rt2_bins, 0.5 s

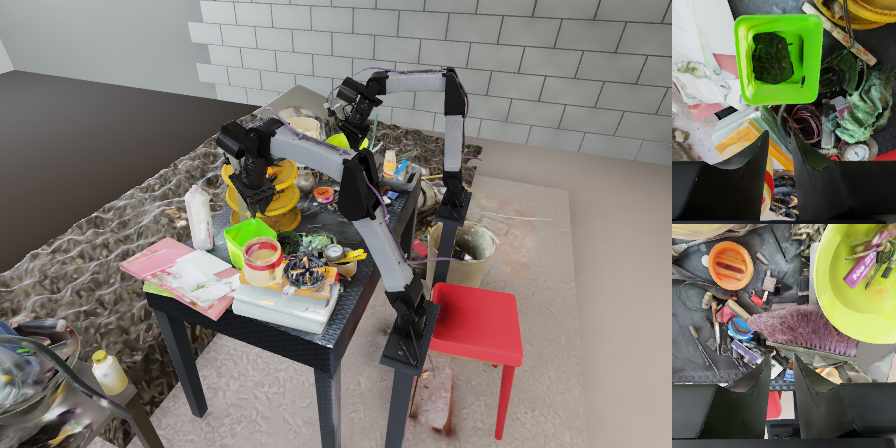R 369 -258 184, 42 -1 -91, -3 -100 -1, 22. L 448 260 216, 40 -20 -89, -44 -90 0, 22. Camera -94 985 807, 32 -74 -58, -92 -39 -1

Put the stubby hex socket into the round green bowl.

0 120 231 86 128 119 162 187 128 128 128 128 128 128 192
